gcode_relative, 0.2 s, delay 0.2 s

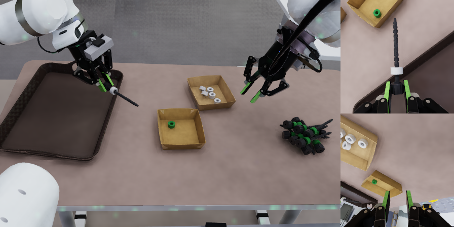R 456 -122 128, -19 49 -85, -75 -63 -20, 34. L 542 291 88, -15 -43 -89, -73 65 -20, 26. Camera -256 197 709, 73 -10 -67, -7 -99 8

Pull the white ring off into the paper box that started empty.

T1 G91 G1 X4.6 Y22.1 Z2.7 A0.7 B-0.9 C0.8 S33.7
T2 G91 G1 X-2.0 Y-11.7 Z0.8 A-2.4 B2.3 C7.2 S0.1
